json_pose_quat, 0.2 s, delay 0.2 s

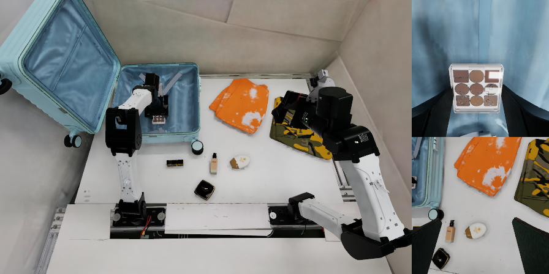R 252 -227 341, 87 19 -46, 5 -95 -30, 95. L 474 274 33, 40 1 -92, 3 -100 0, 62. Camera -195 40 927, 52 0 -85, -1 -100 -1
{"right": {"position": [0.252, -0.227, 0.341], "rotation": [0.142, -0.853, 0.054, -0.499], "gripper": 0.095}, "left": {"position": [0.474, 0.274, 0.033], "rotation": [0.004, -0.979, -0.017, -0.203], "gripper": 0.062}}

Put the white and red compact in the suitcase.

{"right": {"position": [0.249, -0.213, 0.309], "rotation": [0.155, -0.859, -0.014, -0.488]}, "left": {"position": [0.474, 0.272, 0.047], "rotation": [0.003, -0.979, -0.015, -0.204], "gripper": 0.077}}
